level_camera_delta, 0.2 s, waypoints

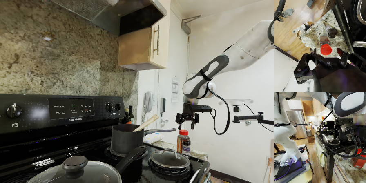R 313 202 874, -5 98 18, -96 1 -27, 86. Camera 295, 0 -2 100, 100 -5 0

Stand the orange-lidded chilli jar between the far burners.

R493539516502500501499
